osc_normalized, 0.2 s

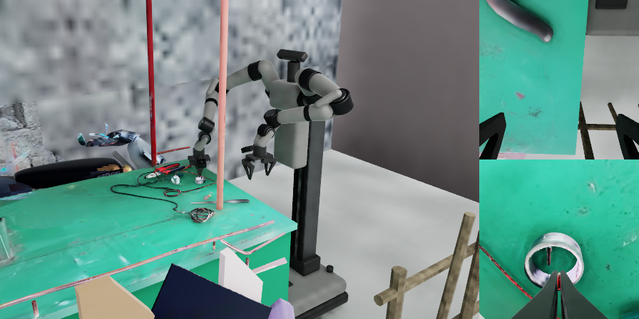R 394 -195 40, 0 0 -100, 93 -36 0, 2. L 310 172 141, 3 0 -100, -100 1 -3, 89. Camera 1312 1494 817, -53 -78 -34, -83 56 0

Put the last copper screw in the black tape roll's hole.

[0.004, 0.001, -0.021, 0.000, 0.000, 0.000, 1.00, 0.000, 0.000, 0.000, 0.000, 0.000, 0.000, -0.98]
